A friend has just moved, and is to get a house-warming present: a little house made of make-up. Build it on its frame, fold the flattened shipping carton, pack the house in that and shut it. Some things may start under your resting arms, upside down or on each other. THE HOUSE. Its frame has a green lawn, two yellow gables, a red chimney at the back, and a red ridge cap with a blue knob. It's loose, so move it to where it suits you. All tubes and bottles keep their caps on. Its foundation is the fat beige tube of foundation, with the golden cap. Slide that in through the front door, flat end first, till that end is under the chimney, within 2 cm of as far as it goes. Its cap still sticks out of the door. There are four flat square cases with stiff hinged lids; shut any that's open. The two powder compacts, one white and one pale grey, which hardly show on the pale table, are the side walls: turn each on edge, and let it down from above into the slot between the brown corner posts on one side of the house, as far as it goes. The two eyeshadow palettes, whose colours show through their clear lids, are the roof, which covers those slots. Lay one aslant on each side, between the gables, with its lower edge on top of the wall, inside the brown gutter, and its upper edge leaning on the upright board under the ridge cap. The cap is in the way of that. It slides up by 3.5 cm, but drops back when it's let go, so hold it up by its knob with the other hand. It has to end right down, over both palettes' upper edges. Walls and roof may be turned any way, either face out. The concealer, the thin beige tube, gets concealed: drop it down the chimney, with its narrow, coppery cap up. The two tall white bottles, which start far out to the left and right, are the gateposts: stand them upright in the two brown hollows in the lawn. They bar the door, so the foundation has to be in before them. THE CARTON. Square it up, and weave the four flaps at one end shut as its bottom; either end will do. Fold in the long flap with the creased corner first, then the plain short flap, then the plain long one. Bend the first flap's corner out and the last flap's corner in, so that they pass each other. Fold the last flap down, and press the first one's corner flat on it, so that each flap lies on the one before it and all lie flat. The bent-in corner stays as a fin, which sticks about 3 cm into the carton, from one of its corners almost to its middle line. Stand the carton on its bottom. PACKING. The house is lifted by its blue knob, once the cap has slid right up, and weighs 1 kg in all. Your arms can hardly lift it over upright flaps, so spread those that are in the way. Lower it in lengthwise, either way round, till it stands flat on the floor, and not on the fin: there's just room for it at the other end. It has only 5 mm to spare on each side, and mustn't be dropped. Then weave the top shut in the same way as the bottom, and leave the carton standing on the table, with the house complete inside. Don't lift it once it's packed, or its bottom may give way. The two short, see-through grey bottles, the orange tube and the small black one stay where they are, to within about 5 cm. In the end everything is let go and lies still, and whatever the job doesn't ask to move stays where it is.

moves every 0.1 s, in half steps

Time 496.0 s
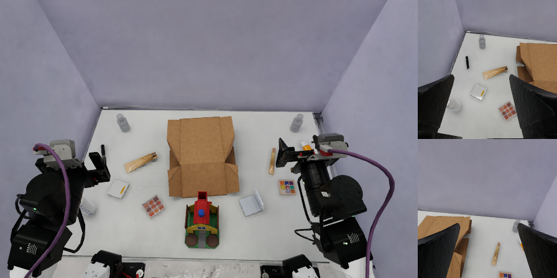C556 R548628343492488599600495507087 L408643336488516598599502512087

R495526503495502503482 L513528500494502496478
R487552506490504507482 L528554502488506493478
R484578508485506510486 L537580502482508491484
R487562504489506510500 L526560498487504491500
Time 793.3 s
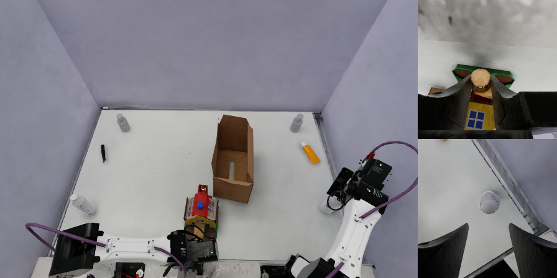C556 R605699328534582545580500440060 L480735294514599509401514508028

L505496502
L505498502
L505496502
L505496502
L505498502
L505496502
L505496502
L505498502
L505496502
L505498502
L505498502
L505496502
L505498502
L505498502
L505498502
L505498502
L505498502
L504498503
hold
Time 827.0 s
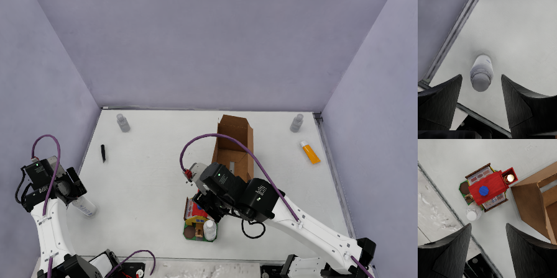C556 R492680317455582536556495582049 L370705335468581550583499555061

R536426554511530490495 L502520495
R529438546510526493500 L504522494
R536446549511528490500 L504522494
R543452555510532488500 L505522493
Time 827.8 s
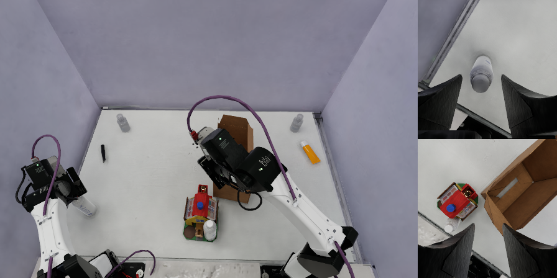C556 R498664337471579554576484563041 L370706335468581550583499555061

R555464575516544488500 L504520494
R560472575517544485500 L502514495
R557474570516542488500 L502514495
R559480574518542487500 L502514495
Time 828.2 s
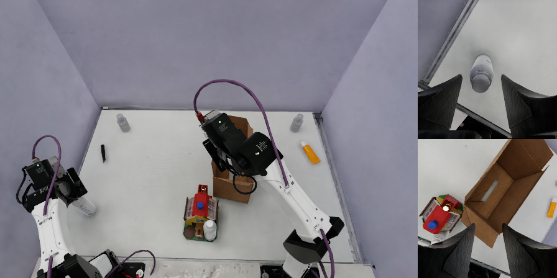C556 R503662347484577562583477550040 L370706334468581549583499555061

R561484574519544488500 L502514495
R558486567519540488500 L502514495
R560494571520542490500 L502514495
R559502574522544489500 L502514495
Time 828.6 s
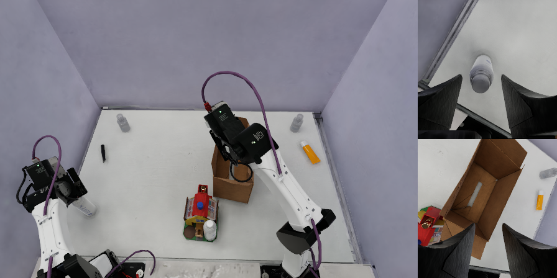C556 R511663358501574567589469533040 L370707334468581549583499555061

R553504572524542490500 L503512496
R552524573524540490500 L501508497
R548544570522538489500 L502504499
R545548567522536491500
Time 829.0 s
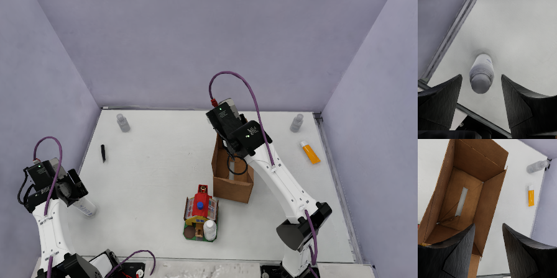C556 R517669366514571569591463520040 L370708334468582548583499556061

R538518555525532497500
R531504549527528500500
R528500542527524500500
R529508537521524498500
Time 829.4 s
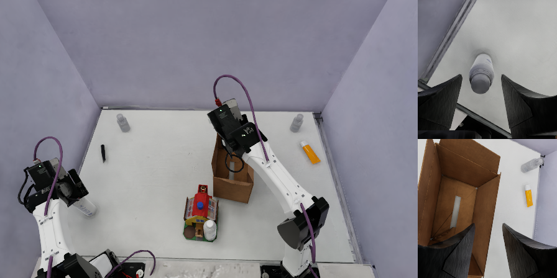C556 R521677373523567571591459508040 L370708334468582548583499556061

R529506531519522497500
R527494527519520497500
R522496522517518498500
R522500518514516497500
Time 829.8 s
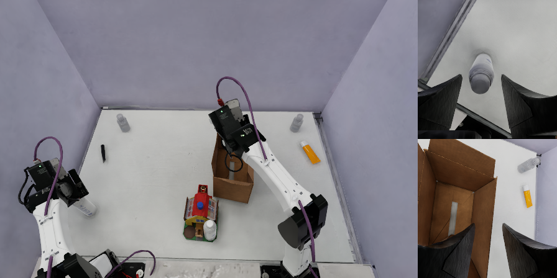C556 R523679376527564572591459502040 L370708334468582548583499556061

R522502518513516496500
R524502517513516496500
R524500517513516496500
R521498514512514496500
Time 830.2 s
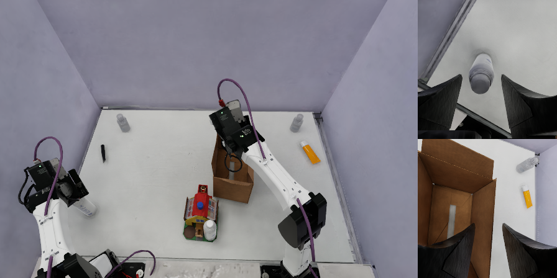C556 R524682378529563572591458499040 L370708334468582548583499556061

R519492511510514497500
R515490508510512497500
R514490506508512498500
R514490506507510496500
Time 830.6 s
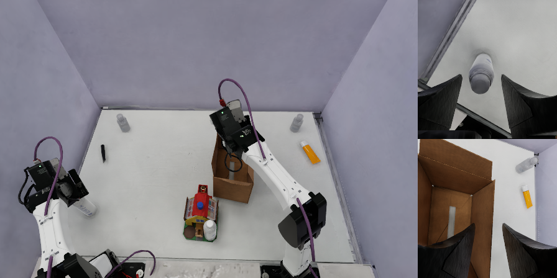C556 R524682379530562573591459498040 L370708334468582548583499556061

R514490506507510496500
R516490505507510496500
R516490505507510496500
R514490506507510496500
R514490506507510496500
R514490506507510496500
R514490506507510496500
R514490506507510496500
R512490505507508496500
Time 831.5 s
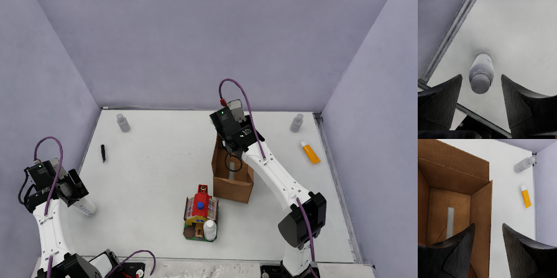C556 R525681379532561573591458496040 L370708334468582548583499556061

R509492505505506497500
R504492503504504500500
R503494501
R501494502
